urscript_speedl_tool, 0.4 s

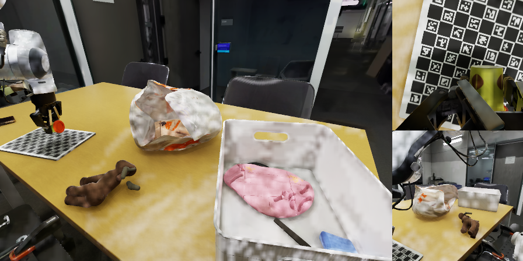R -577 343 682, -13 99 3, 0 -3 100, 40. Camera 409, -1 47 88, 100 2 0

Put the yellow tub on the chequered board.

speedl(in_tool([0.004, 0.001, 0.052, 0.01, 0.00, 0.01]), a=5)
rq_move(255)
